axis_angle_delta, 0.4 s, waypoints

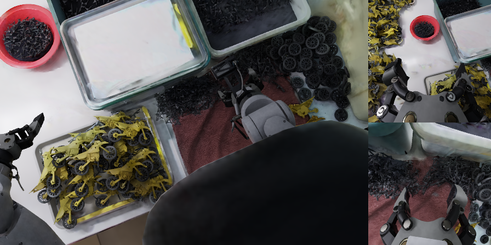R 372 -203 40, 62 -6 -78, 12 -98 17, 99. L 457 348 211, 80 -22 -56, -27 -96 -1, 121. Camera 194 29 944, 14 -6 -99, -37 -93 0

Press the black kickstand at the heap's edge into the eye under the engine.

right position: 0.8 0.3 0.2; rotation: -0.47 -0.34 0.82 9.2; gripper: 10.0
